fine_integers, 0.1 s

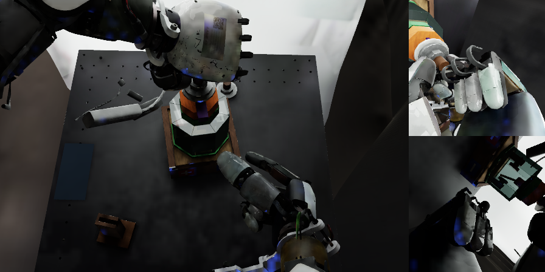R 420 -75 121, 92 28 26, -37 51 78, 69, tips 37 119 69, 41 24 77, 23 74 2, 36 73 -13, 47 71 -29. L 514 -13 210, -9 -1 -100, 16 -99 0, 16, tips 34 -92 75, 32 -47 77, 25 -73 17, 41 -70 5, 56 -67 -8. Camera 165 -14 701, 46 -1 -89, -2 -100 0
42012,-7547,12080,4317,13173,10415,6854,3706,11853,6934,4094,2423,7673,2275,7415,190,3588,7299,-1296,4719,7088,-2898,51396,-1265,20978,31210,2494,-1438,1585,3414,-9196,7509,3227,-4750,7692,2544,-7315,1677,4073,-6975,480,5644,-6670,-757

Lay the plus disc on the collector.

41993,-7543,12084,4327,13172,10433,7326,3708,11827,6938,4097,2443,7670,2276,7415,190,3588,7299,-1296,4719,7088,-2898,51374,-1366,21257,31136,2453,-1432,1175,3414,-9179,7504,3228,-4783,7679,2548,-7316,1681,4073,-6975,480,5646,-6670,-753
